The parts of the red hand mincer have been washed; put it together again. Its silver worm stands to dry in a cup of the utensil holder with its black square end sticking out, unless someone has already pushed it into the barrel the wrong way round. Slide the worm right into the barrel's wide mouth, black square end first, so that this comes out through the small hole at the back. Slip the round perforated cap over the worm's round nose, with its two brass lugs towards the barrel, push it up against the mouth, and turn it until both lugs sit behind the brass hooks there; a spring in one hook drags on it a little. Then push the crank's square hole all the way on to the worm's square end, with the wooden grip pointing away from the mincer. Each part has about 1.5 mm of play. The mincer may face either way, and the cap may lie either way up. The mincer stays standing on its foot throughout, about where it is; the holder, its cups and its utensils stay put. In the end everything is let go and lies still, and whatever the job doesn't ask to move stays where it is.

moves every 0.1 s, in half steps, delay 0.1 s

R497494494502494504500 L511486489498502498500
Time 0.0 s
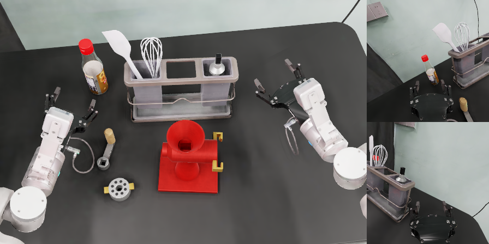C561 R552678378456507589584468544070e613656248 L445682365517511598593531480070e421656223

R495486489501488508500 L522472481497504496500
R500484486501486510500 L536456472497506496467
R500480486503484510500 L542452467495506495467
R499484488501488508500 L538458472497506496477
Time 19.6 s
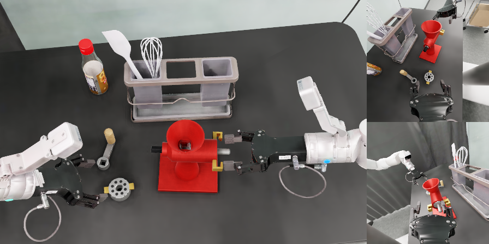C561 R525673327401515505510536593067e629630263 L461686318563571530542500409069e395626223

R507490444490510529500 L500540502498500504500
R504494462494506519500 L500528500
R506496468494504517500 L502522500500502502500
R507492473496506518500 L502520502500502502500
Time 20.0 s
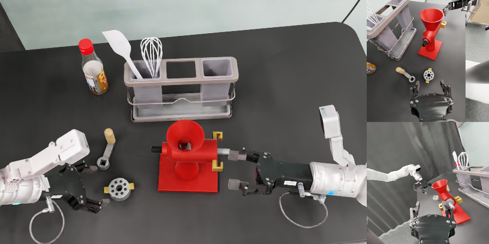C561 R526670318401497511509542590070e632632256 L461692317562573528542500409069e396628224

R505496472494506515500 L504520502498500502500
R503494476494504513500 L504516502
R502496484497502510500 L502512502
R504496486499502510500 L502510502500500502500
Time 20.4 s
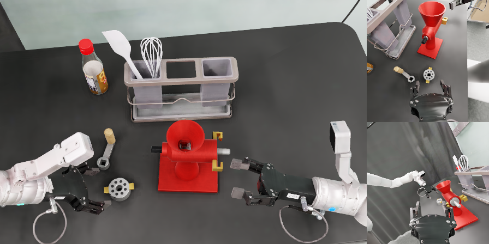C561 R527669313402487515507546589070e633633253 L462695318561574528541500409069e397629225

R504496486499504512500 L504510502
R504500484497504512500 L506510503
R504498484497502512500 L504512502500500502500
R503500490497502508500 L502508502
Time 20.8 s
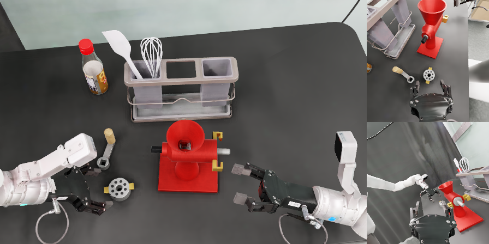C561 R527668310404480517505547588070e633634251 L462697318560575527541500409069e398630226

L502504502
hold
hold
hold
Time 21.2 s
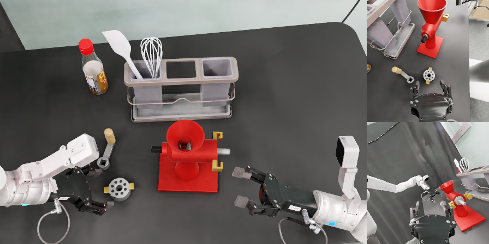C561 R528668309404478518505548587070e633635250 L462698318560575527541500409069e398631226

hold
L513516508
L525530513
L533536512
L531536514
L525526509
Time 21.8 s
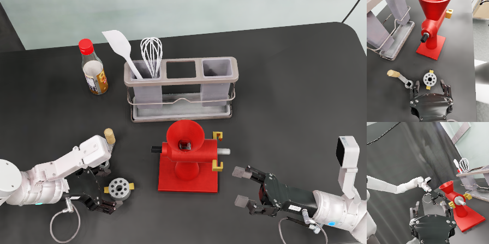C561 R528668309404478518505548587070e633635250 L467704321560576527541500409069e401635229

L517518506
L507508505500500502460
L504502502498500502460
L502498500500500500460
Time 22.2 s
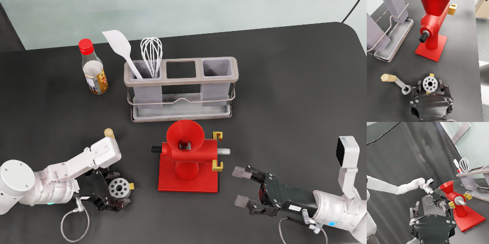C561 R528668309404478518505548587070e633635250 L469707322559576527541500409052e403637231

L502498500500500498460
L502498500500500498460
L500498500500500500460
R500498500 L504486498497494494490
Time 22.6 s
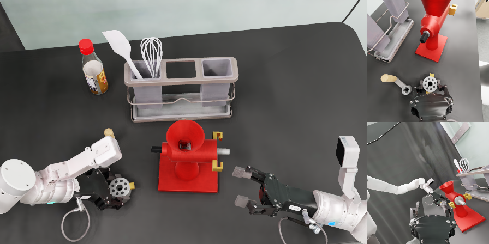C561 R528668309404478518505548587070e633635250 L470707322559576527541500409046e403637231

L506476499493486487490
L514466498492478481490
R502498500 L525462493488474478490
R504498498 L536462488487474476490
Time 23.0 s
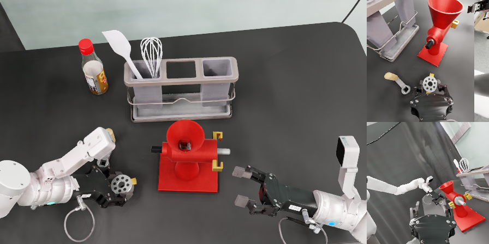C561 R528668309404478518505548587070e633635250 L472702321564571530552490415046e403638228

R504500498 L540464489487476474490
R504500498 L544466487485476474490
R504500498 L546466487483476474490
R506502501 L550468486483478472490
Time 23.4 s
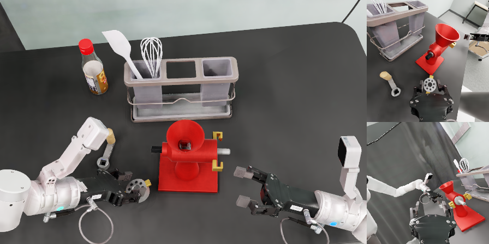C561 R528668309404478518505548587070e633635250 L480694320570562536563471428036e405641223

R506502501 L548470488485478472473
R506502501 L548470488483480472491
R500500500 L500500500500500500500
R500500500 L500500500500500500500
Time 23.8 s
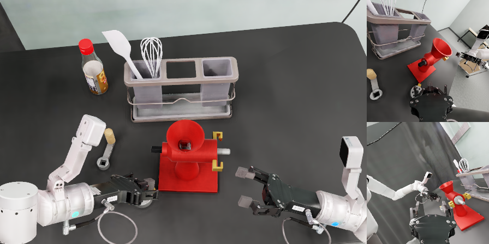C561 R529668309404477518505548587070e633634250 L488689318575554539565454440000e409646218

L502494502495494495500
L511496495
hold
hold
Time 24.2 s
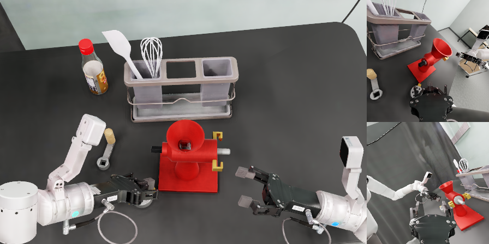C561 R529668309404478518505548587070e633634250 L488688318575554540565452441000e409646218

R500498500502500500500 L498502500502502500500
R500498500504502500500 L496506500
R500496500512506499500 L492512499503504504500
R502494500520512498500 L490512497505506507500
R502492500527516497500 L488510497505510509500
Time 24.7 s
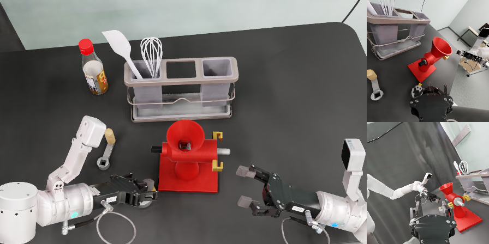C561 R529667309405477520508542590070e633634249 L488689318575554539565455439000e408646218

R502494498531518496500 L486512496507512509500
R502492498533518494500 L484510500509512509500
R502492498533520494500 L484510498509512509500
R502490498533520496500 L484508498509512509500
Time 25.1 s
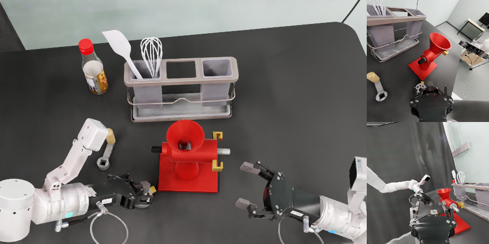C561 R530666310407475527522520595070e634634247 L486691317575556536561462431000e406643220

R502492496531520496500 L482510498509512511500
R502492498531520494500 L482510498509512511500
R502492498531520492500 L484508498507512509500
R504490500531520492500 L484508498507512507540
